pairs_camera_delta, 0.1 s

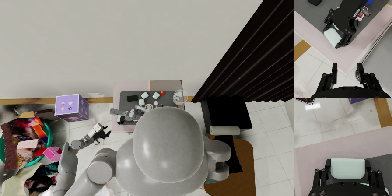R -211 156 1270, -58 18 79, 20 -92 35, 59. L -277 223 1147, 56 -26 78, 68 68 -26, 35. Camera 1263, -1 -36 -93

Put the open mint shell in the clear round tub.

R: position x=+0 y=-2 z=-7 rotation rx=-0.1 ry=+0.0 rz=+0.0 grip=-10 | L: position x=+0 y=+0 z=+0 rotation rx=+0.0 ry=-0.1 rz=-0.1 grip=+1
